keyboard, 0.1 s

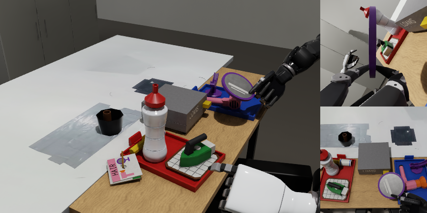R 272 470 950, -69 1 -73, -35 87 34, 6, tips 20 77 203, 16 108 200, 3 68 134, -20 76 137, -43 84 138. L 132 447 542, -43 34 84, -81 -55 -19, 59, tips 4 75 186, 9 154 181, 20 97 133, 42 104 129, 65 111 125. Camera 578, 0 48 88, 100 -1 0

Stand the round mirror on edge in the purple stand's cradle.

R> a1 r7 w7 i3 q2 j2 x6 L> z3
